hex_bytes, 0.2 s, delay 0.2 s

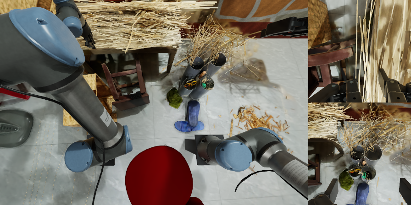R 371 324 295, -2 86 51, 100 2 2, 88. L -388 723 565, 0 100 0, -15 0 99, 31. Camera 1183, 1 97 24, 100 -1 0

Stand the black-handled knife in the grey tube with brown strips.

80080080080080080000080B8438017FF7FA81BFE7
